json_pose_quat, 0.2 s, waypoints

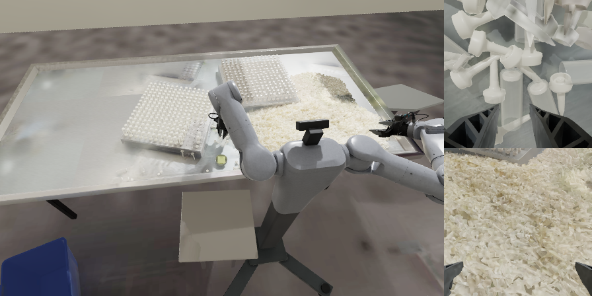R 255 -508 202, 71 38 -59, 48 -88 1, 82. L 425 273 31, -12 16 -98, -81 -59 1, 23. Camera -447 395 1103, 59 -9 -80, -13 -99 1
{"right": {"position": [0.255, -0.508, 0.202], "rotation": [0.109, -0.863, -0.223, -0.440], "gripper": 0.082}, "left": {"position": [0.425, 0.273, 0.031], "rotation": [0.043, -0.887, 0.450, 0.090], "gripper": 0.023}}

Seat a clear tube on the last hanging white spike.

{"left": {"position": [0.425, 0.277, 0.024], "rotation": [0.049, -0.887, 0.450, 0.094], "gripper": 0.022}}
